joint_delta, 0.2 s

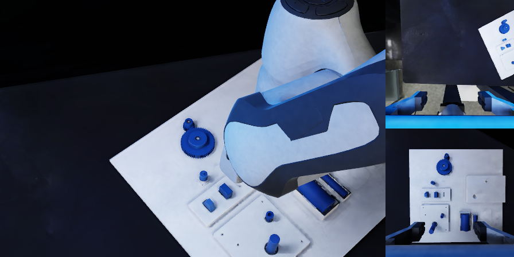R joints 7 5 2 -146 -1 150 29, 449 -175 155, -1 -1 -100, 44 -90 1, 77. L joints 0 -38 1 -160 0 119 46, 321 258 307, -4 0 -100, 0 -100 0, 78. Camera 128 27 750, 54 -13 -83, -23 -97 0

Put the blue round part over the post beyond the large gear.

R494485498487510503477501
